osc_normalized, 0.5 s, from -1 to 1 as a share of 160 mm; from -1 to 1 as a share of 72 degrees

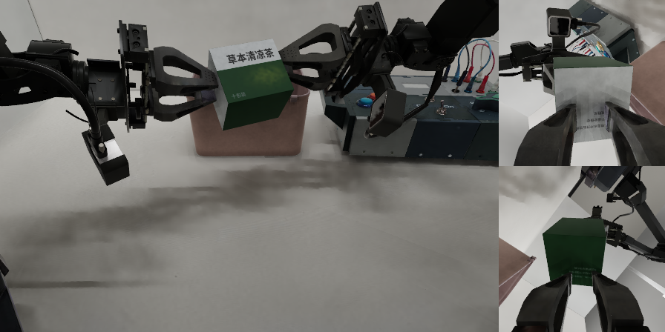R 300 -29 201, -16 99 -3, -62 -8 78, 24. L 258 69 186, 33 -93 -18, 51 33 -80, 24. Camera -99 10 327, 81 1 -59, 1 -100 -1

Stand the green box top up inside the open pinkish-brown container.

[0.180, 0.025, 0.134, -0.115, -0.167, 0.143, 0.31, 0.202, 0.019, 0.118, 0.020, -0.129, -0.178, 0.29]
